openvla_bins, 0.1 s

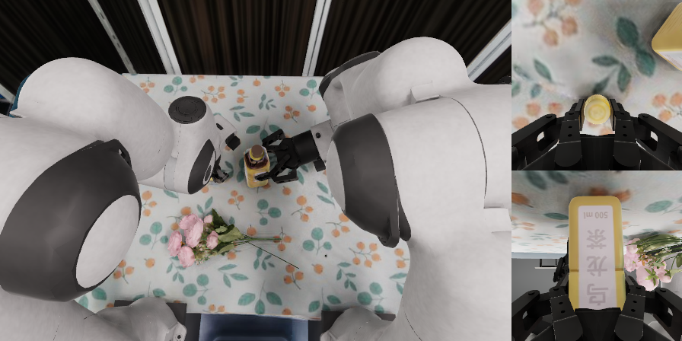R 6 -13 822, -91 33 25, 24 91 -34, 52. L -122 8 891, 1 37 93, 73 63 -26, 28. Camera 859, -1 -36 -93

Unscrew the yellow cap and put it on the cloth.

128 128 128 128 128 128 37 128 128 128 128 128 128 0
